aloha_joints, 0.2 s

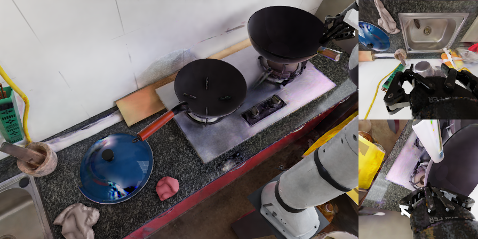R joints -9 4 -49 -113 23 113 -16, 372 -882 319, 27 18 -95, 76 57 32, 5. L joints 0 -63 11 -159 7 125 3, 349 511 412, 48 0 -88, 0 100 0, 88. Camera 51 -23 971, 42 -26 -87, -53 -85 0
[0.005, -1.105, 0.190, -2.783, 0.118, 2.190, 0.048, 1.00, -0.157, 0.066, -0.847, -1.965, 0.407, 1.976, -0.278, 0.06]

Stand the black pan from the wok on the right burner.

[0.005, -1.105, 0.190, -2.783, 0.118, 2.190, 0.048, 1.00, -0.209, 0.189, -0.856, -1.885, 0.489, 1.932, -0.357, 0.01]
